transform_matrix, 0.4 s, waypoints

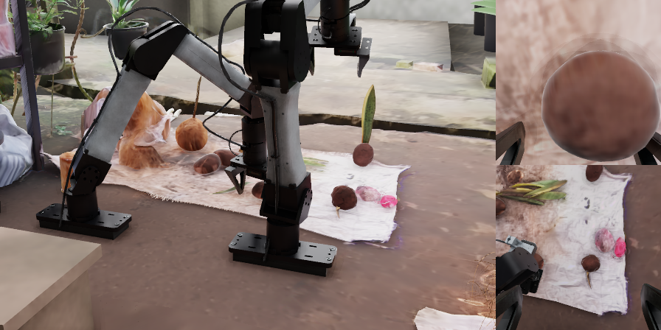R 274 -258 322, 48 1 -88, 3 -100 1, 98. L 261 -86 15, 12 0 -99, -28 -96 -3, 85. Camera -894 -436 524, 90 29 -34, 31 -95 1
right matrix: 0.876 0.033 0.481 0.274 0.032 -0.999 0.009 -0.258 0.481 0.008 -0.877 0.322; gripper: 0.098
left matrix: 0.952 -0.281 0.120 0.261 -0.283 -0.959 0.000 -0.086 0.115 -0.034 -0.993 0.015; gripper: 0.085

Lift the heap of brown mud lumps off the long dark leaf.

right matrix: 0.876 0.033 0.481 0.274 0.032 -0.999 0.009 -0.258 0.481 0.007 -0.877 0.322
left matrix: 0.949 -0.296 0.109 0.263 -0.295 -0.955 -0.028 -0.097 0.112 -0.006 -0.994 0.018; gripper: 0.086
